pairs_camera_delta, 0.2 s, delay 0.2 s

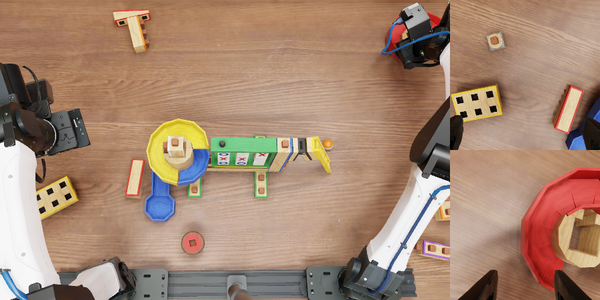R 456 -258 962, -4 -22 97, 90 -44 -7, 41. L -317 -22 726, -10 1 99, 95 -30 10, 84. Camera 910, 2 -31 -95

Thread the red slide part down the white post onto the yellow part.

R: position x=-6 y=-5 z=+4 rotation rx=+0.5 ry=-0.8 rz=-0.9 grip=-1 | L: position x=+0 y=+0 z=+0 grip=+1
